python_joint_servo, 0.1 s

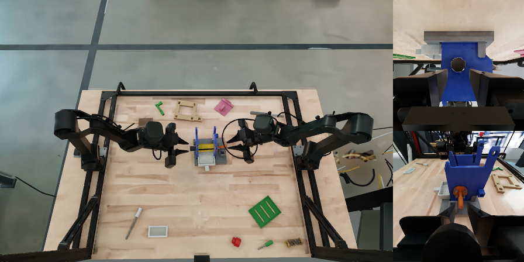R joints -23 84 17 34 -23 -13, 68 -126 76, -6 87 -50, 100 6 -2, 22. L joints 12 97 26 42 9 4, 57 64 76, 3 -89 -46, 100 4 0, 31. Camera -302 28 1027, 42 -1 -91, 0 -100 1
right.servo_j([-0.399, 1.462, 0.300, 0.593, -0.405, -0.219])
right.gripper.move(0.022)
left.servo_j([0.217, 1.692, 0.460, 0.736, 0.150, 0.075])
left.gripper.move(0.031)

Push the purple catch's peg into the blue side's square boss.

right.servo_j([-0.407, 1.447, 0.296, 0.578, -0.417, -0.231])
left.servo_j([0.224, 1.676, 0.450, 0.730, 0.161, 0.084])
